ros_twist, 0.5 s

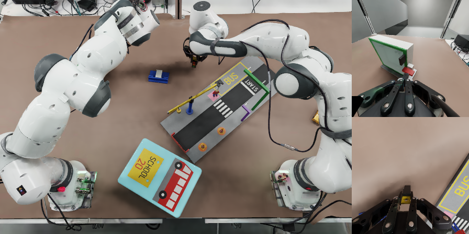R 602 -76 62, -6 2 -100, -39 -92 1, 24. L 592 396 144, -13 82 -56, 99 16 0, 0. Camera -80 21 1045, 34 1 -94, 0 -100 -1

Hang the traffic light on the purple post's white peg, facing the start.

right_twist: {linear: {x: -0.043, y: -0.029, z: 0.095}, angular: {x: 0.00, y: 0.00, z: 0.46}}
right_gripper: {position: 0.000}
left_twist: {linear: {x: 0.000, y: 0.000, z: 0.000}, angular: {x: 0.00, y: 0.00, z: 0.00}}
left_gripper: {position: 0.000}
